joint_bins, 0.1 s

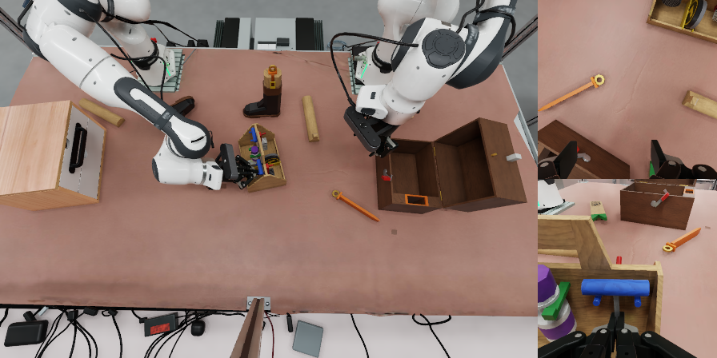R joints -3 51 42 -99 45 144 -118, 527 -17 106, -20 81 -55, 97 24 1, 5. L joints -21 -1 -2 -121 0 120 38, 495 320 285, 0 0 -100, -87 -49 0, 78. Camera 836 32 936, -32 -1 -95, -2 100 0

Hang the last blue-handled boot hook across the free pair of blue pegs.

128 128 128 128 128 128 128 0 128 128 128 128 128 128 128 222
